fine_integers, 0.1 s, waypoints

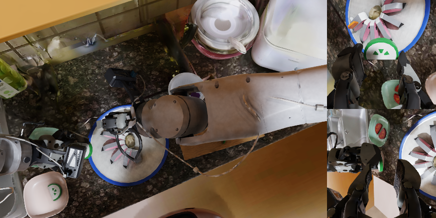R 447 72 211, 38 66 -65, 2 -71 -70, 37. L 424 162 148, -1 -60 -80, -75 53 -40, 49. Camera 238 -5 812, 31 -12 -94, -35 -94 0
44675,7184,21078,-23197,1622,-4717,3678,42424,16151,14818,11245,-25064,8380,4876

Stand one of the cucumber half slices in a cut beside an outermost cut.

44694,7550,20688,-23220,1624,-4748,3598,42813,15434,15222,12201,-24099,8648,568
